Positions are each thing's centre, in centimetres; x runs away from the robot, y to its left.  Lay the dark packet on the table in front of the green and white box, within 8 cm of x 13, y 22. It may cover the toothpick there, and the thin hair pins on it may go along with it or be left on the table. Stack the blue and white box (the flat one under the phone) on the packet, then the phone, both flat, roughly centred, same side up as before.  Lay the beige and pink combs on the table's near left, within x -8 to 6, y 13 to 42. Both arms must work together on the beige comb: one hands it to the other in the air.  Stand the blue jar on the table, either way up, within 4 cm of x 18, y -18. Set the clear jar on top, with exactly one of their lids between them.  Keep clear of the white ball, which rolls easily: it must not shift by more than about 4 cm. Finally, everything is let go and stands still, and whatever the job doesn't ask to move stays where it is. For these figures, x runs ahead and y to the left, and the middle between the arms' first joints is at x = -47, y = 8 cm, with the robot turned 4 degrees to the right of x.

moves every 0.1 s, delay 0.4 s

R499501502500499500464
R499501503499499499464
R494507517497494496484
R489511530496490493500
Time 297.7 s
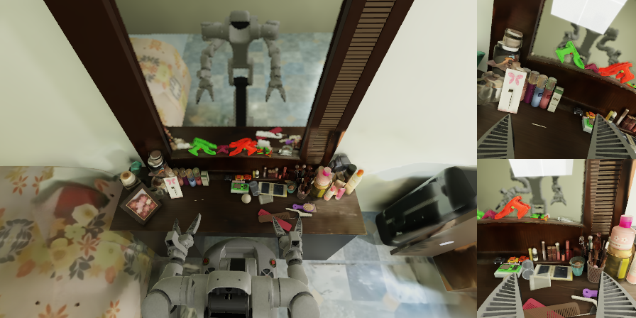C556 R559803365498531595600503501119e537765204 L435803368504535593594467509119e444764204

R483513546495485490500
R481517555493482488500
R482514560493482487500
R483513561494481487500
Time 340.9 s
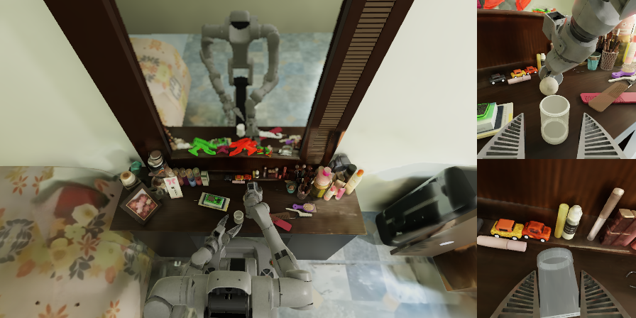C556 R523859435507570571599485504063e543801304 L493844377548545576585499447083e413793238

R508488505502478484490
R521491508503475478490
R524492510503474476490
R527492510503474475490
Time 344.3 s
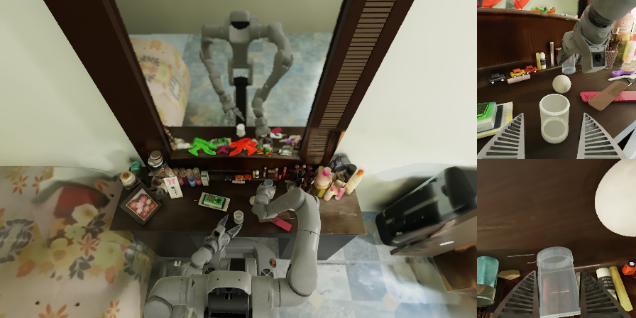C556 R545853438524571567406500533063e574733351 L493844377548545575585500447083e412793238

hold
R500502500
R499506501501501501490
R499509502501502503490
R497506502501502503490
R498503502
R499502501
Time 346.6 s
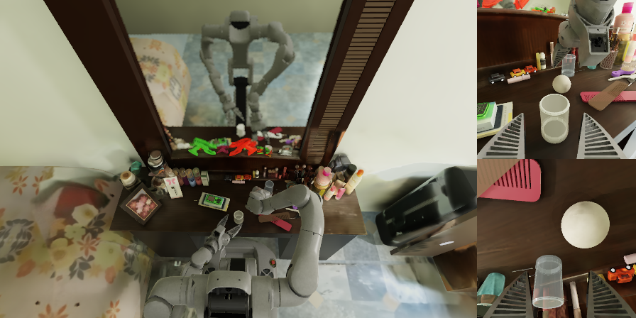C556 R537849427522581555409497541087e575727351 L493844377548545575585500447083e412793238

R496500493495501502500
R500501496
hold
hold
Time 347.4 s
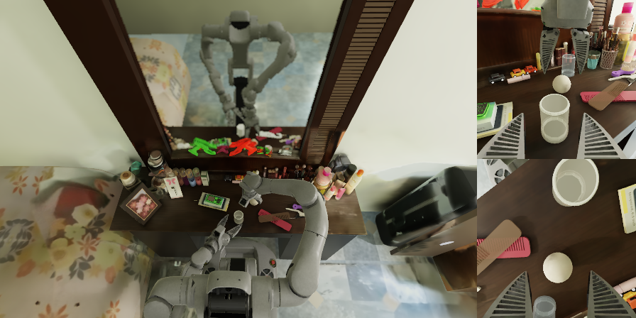C556 R520844411509598515416499555089e575725351 L493844377548545575585500447083e412793238

R503520504
R504527505
R505530505
R504526504
R503521503
R502513502
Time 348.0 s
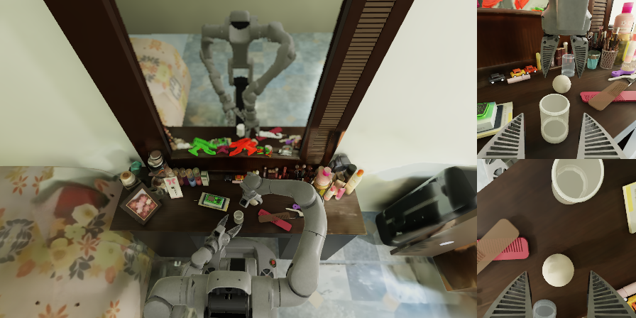C556 R521848412509598515416499555089e575727351 L493844377548545575585500447083e412793238

R501507500
R501503500
R501501501
R501501502500499499461
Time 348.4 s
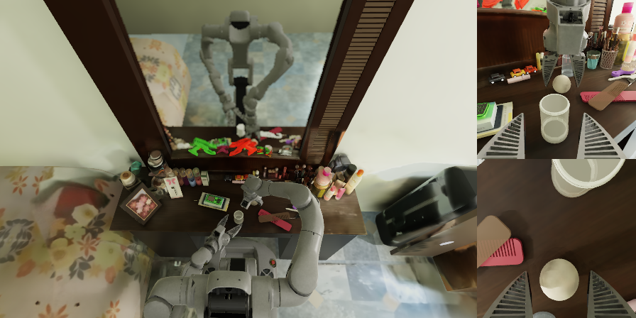C556 R522858414509598515416499555089e573734351 L493844377548545575585500447083e412793238

R501501501500499499461
R502501500500500499481
R502501500500500499492
R502501500500500500492
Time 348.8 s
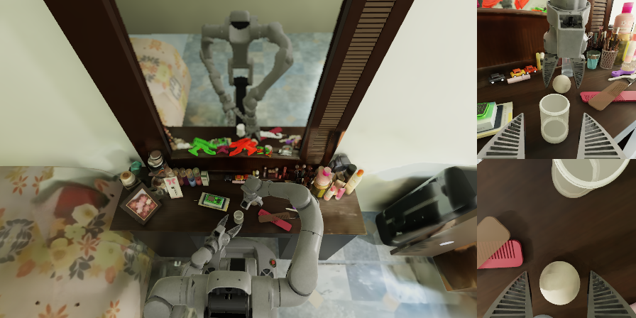C556 R522859414509599515416499555079e572735351 L493844377548545575585500447083e412793238

R502501500500500500491
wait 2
R501500500
R500499501
R494496502
R487492504
R476494506
R470498506
R474503503
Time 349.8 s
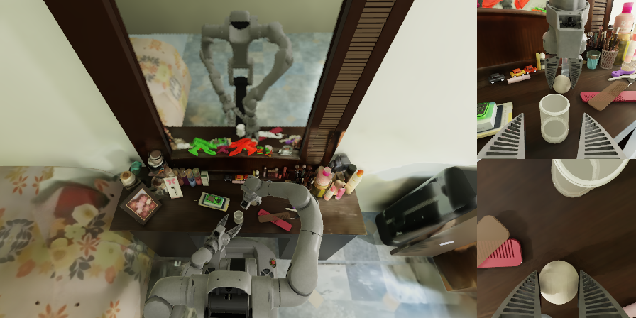C556 R522859414509598515416500554059e571735352 L493844377548545575585500447083e412793238

R480506502e483516500
R488505500e490512499
R495505499
R498501500
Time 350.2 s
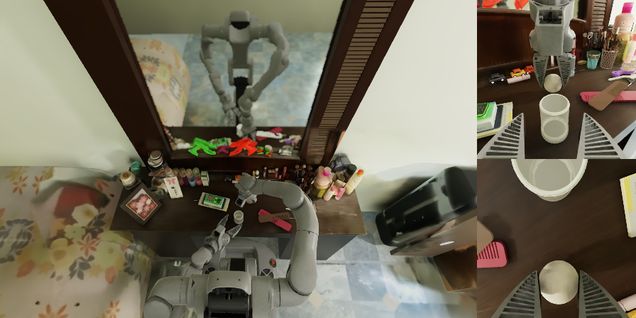C556 R515857416510598515416500555059e566736353 L493844377548545575585500447083e412793238

hold
R498501500500500500529
R498501500500500500529
R498500501500500500518
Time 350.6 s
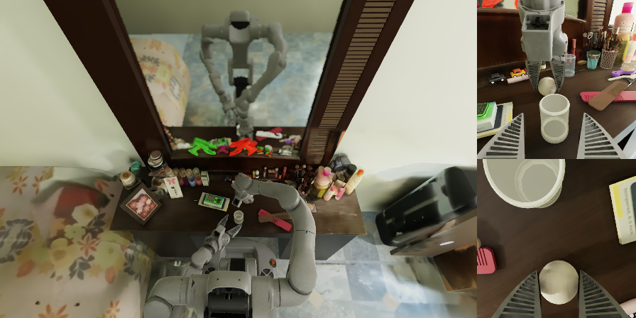C556 R510859417510598515416500554059e562740353 L493844377548545575585500447083e412793238

hold
hold
hold
hold
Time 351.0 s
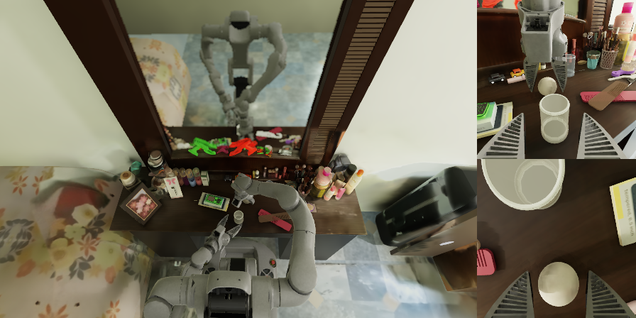C556 R510859417510598515416500554085e561740353 L493844377548545575585500447083e412793238

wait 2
R500498499
R500496499
R499483498
R497470497
R497464498
R498464498
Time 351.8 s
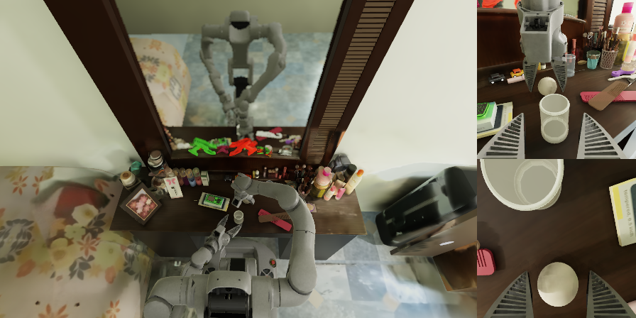C556 R510859416510598514416501554086e561740353 L493844377548545575585500447083e412793238

R499476501
R500487502
R501494502
R501497502
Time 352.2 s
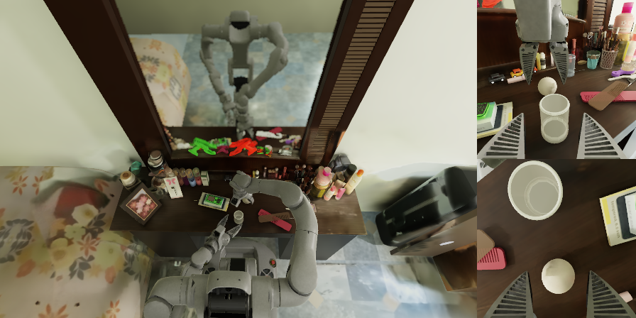C556 R508849414510599514416501554086e563734353 L493844377548545575585500447083e412793238

R501498502
R501498502
R501498502
R501498502
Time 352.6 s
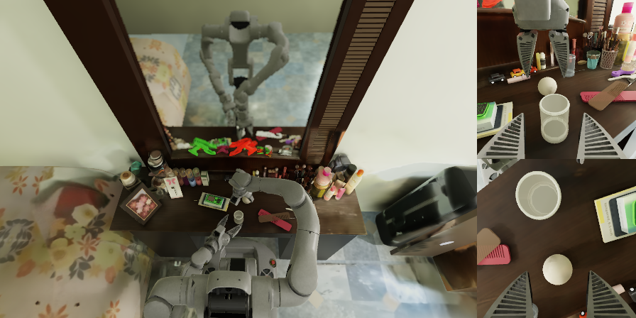C556 R508845414510598514416501554086e564730354 L493844377548545575585500447083e412793238

R501498501
hold
hold
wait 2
R502500499500501501473 L501501501
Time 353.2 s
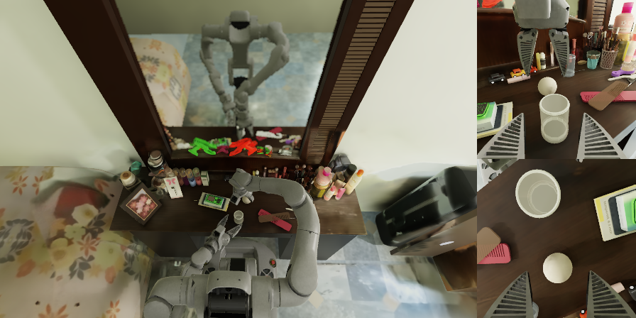C556 R508844414510598514416500554086e565730354 L493844377548545575585500447083e412793238

R504500498499502501473 L501502502
R518496492498508505489 L505508508500498500500
R532493485496514508500 L509513514
R549490481495520511500 L510516520500498501500
R556489478494523513500 L510517522
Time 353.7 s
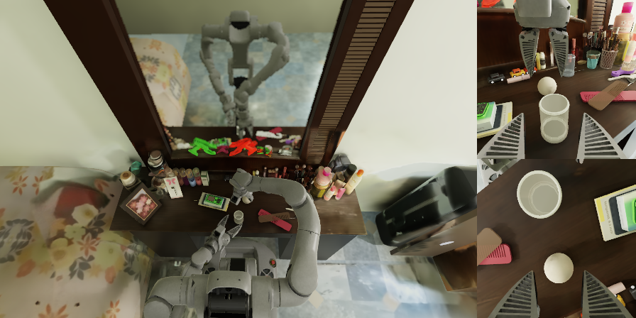C556 R509844414510599514417500555064e567730353 L493845377548545575585499447083e413794239

R562495477493525512500 L507514519
R564501478492526511500 L505510516
R563507478491526510500 L503505510
R562511478491526510500 L501501506
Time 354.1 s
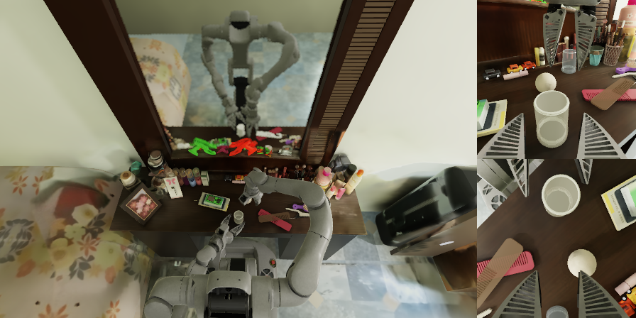C556 R522841406499600506431495572058e583727347 L497851382546546576586499448083e416797244

R554512480492522508500e531518461 L500499504
R547512481492519507500e523517467 L500499503
R528509486495511504500 L500499502500499500463
R514505493498505501500 L500498502500499500463
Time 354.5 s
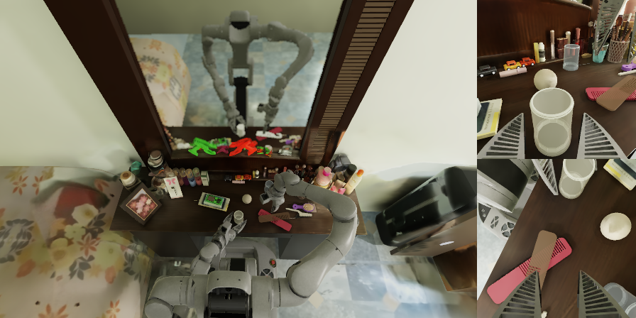C556 R544842397486599498458495590058e603728333 L499856386546547576586500448083e418800249

R504504495 L500498501500499500483
R502504496 L499499501500499500487
R501503496 L500498501500500500487
R501503496 L500497501500500500487
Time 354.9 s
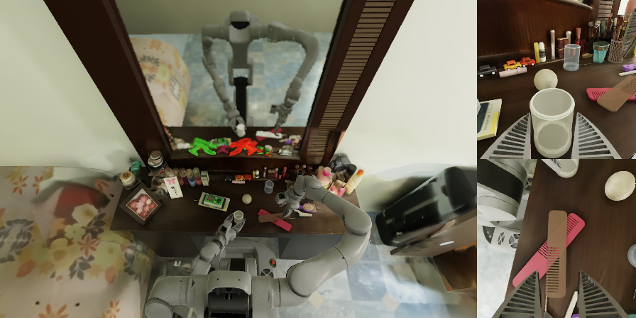C556 R562845391475597495483501599058e612733321 L500856387546547576586499449062e419800249

R501503496 L505489504
R501502497 L511481507
R500502498 L524473519501501499490
L533470530502502499490
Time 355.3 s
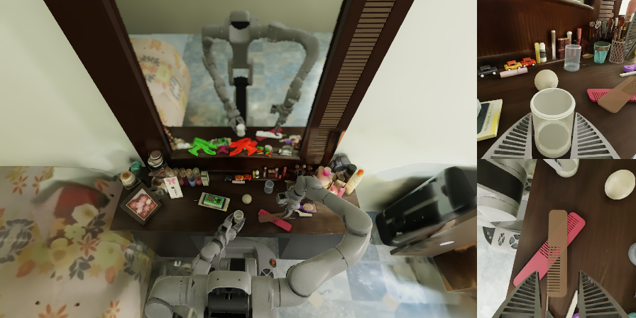C556 R562845391475597495484501599058e613734320 L500856387545547576586499449060e419800250

L538467539502503499490
L540468541502503499490
L542471544502503499490
L542474546501503499490
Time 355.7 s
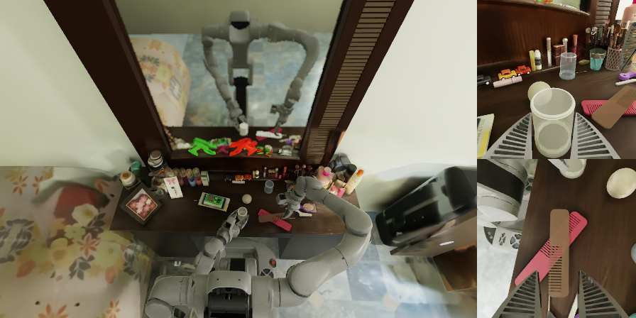C556 R562845390475597494484502599058e613734320 L507848391547546575585499448060e423803255

L540477550500503500490
L539480553500504501490
L539482553500504501490
Re499494502 L539483552500504500490
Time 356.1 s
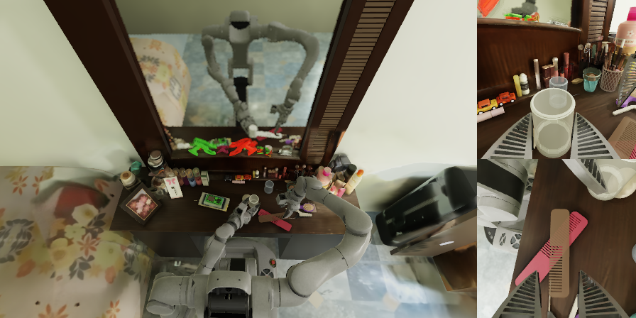C556 R562845390475597494484502599058e613734320 L524838407551545574583499444060e433806275

Re499494502 L533489540499503500490
R499494507 L525493531500502500490
R499497503 L515496517e501489523
R501499501 L506497508e495494513
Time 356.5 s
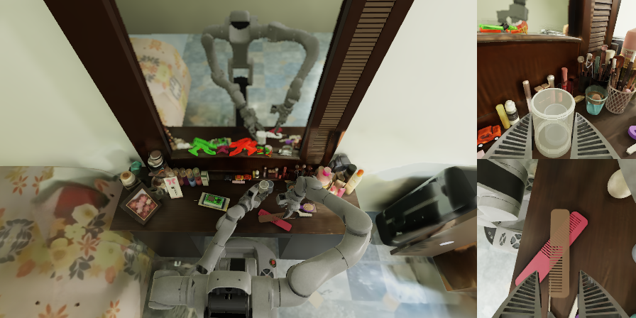C556 R563846389475597493484503599058e613734320 L539833427553546571580500440060e443803299

L500500503
L500500501
hold
hold
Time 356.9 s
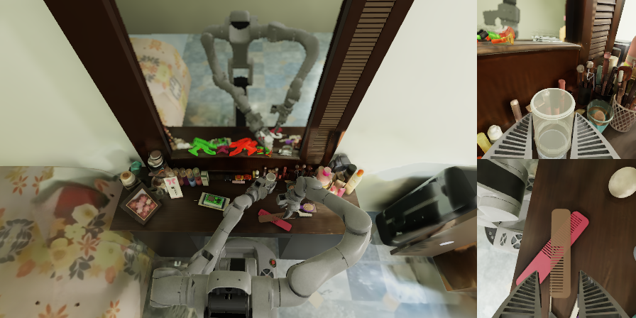C556 R562846390475597494484502599058e613733320 L548831437555547569578500438060e448797313

hold
hold
hold
hold
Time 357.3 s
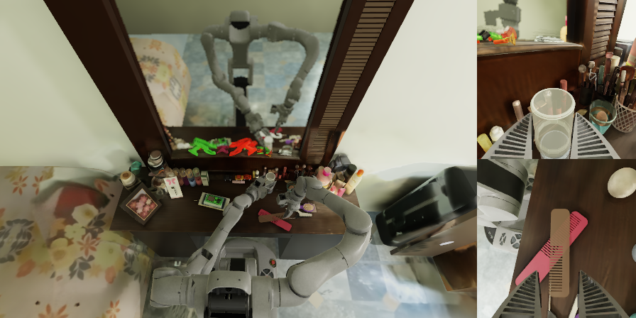C556 R563845390475597494484502599058e613732320 L548831437555547570578501438060e447797314

R501504501 L501501500
R502507501 L501502500
R506519500500502499500 L501506500502501498490
R510530501500503499500 L501510501503501497490
R508525498 L500512499
R503514496 L500508499
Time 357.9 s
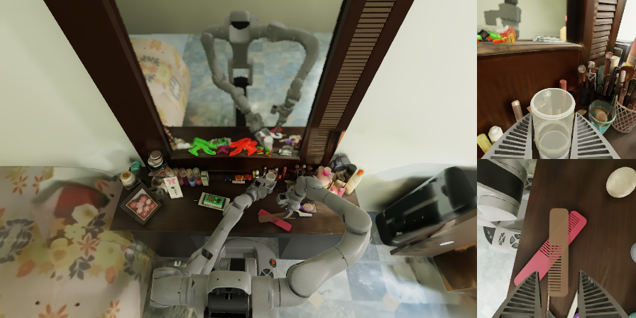C556 R563846391475597495484501599058e612733321 L548831437555547569578500438060e447797314

R500506497 L500504499e494499503
R500503498 L500502499e494499503
R500502498 L498500502501499500523
R500502498 L499500501501500500523
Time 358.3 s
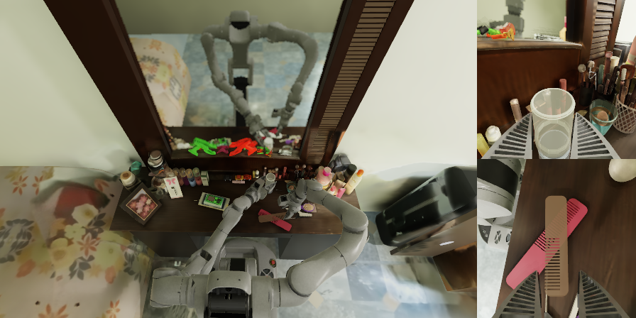C556 R566854392476597496486501599058e612735321 L548834438556543570578500437060e445797313

R500502498 L500501499500500500516
R500502498
L499500499
L498498498e494499502
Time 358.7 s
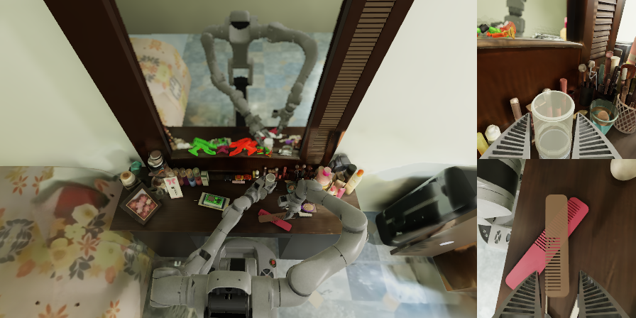C556 R566854391476597496486501599058e612736322 L548834438556543571578500438066e444797314

L491492490499502501500e486502499
L482486485499503503500
L469487474496512508491
L458491465493520512491
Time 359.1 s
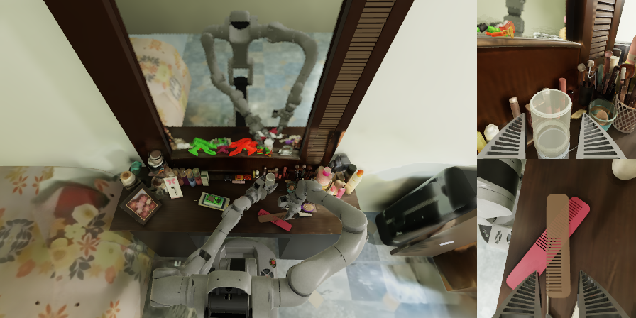C556 R566855391476597495486501599058e612736322 L549834437557543570578499437081e443797313

L444492466493523516500
L439493466492526519500
L437495466492525520500
L435494471494522520500
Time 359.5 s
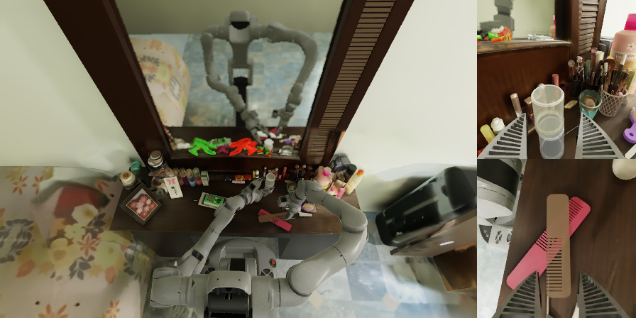C556 R566855391476597495486502599058e612736322 L543830430561548563572501430076e436797314

L437497469494520521500
L438497469494517521500
L447495474496514518500
L454494481497513516500
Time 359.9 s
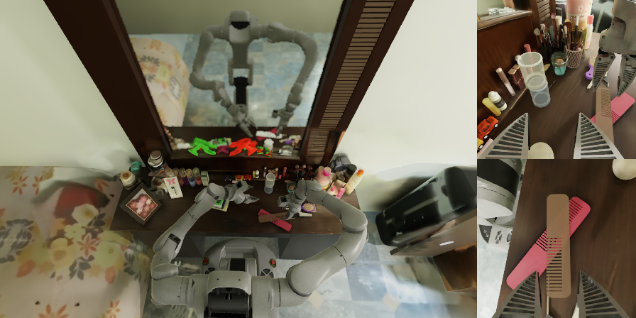C556 R566855391476597495486502599058e612736322 L519830409564572527536503407071e408777330

L472495490499508509500e491461509
L487492502501503503500e493473505
L494493505
L499496503
